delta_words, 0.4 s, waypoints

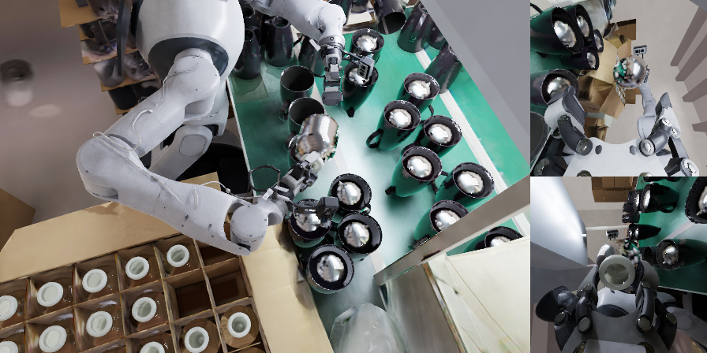R 122 737 409, 64 14 75, -8 99 -11, 61. L 200 762 647, -1 14 -99, -11 -98 -14, 120. Camera 1147, 0 89 45, 100 0 0

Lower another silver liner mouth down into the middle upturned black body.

R right 23 down 2 away 27 tipaway 4 ccw 2 tipright 3 close 40 L right 1 up 8 near 2 tipnear 5 ccw 2 tipleft 3 open 1
